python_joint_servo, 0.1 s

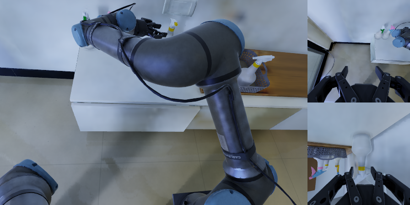R joints -57 -141 -64 -107 20 -47, 796 -246 139, 33 -90 -27, 94 35 -1, 61. L joints -45 -53 -111 -85 72 40, 372 371 418, 48 2 -88, 3 -100 -1, 88. Camera 10 -20 734, 52 -20 -83, -10 -98 17
right.servo_j([-0.996, -2.452, -1.123, -1.874, 0.345, -0.822])
right.gripper.move(0.061)
left.servo_j([-0.780, -0.927, -1.931, -1.478, 1.259, 0.699])
left.gripper.move(0.088)

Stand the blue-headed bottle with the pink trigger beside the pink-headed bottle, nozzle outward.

right.servo_j([-0.995, -2.449, -1.121, -1.874, 0.346, -0.821])
